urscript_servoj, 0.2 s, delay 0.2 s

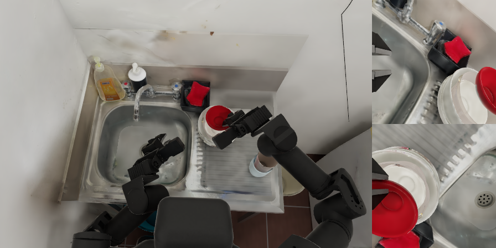R joints -47 -45 51 -110 29 11 80, 489 -124 287, 28 27 -92, 70 59 39, 13. L joints -3 18 -40 -136 -67 75 -57, 429 108 261, 73 -21 -65, -62 -61 -50, 21. Camera 43 15 1332, 39 2 -92, 6 -100 1
servoj([-0.8120, -0.7783, 0.8907, -1.9152, 0.5017, 0.1904, 1.3950]) # right
rq_move(224) # right
servoj([-0.0564, 0.3076, -0.7007, -2.3730, -1.1760, 1.3051, -0.9943]) # left
rq_move(206) # left

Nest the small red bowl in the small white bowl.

servoj([-0.8601, -0.7169, 0.9482, -1.8069, 0.5030, 0.1722, 1.4593]) # right
rq_move(255) # right
rq_move(203) # left
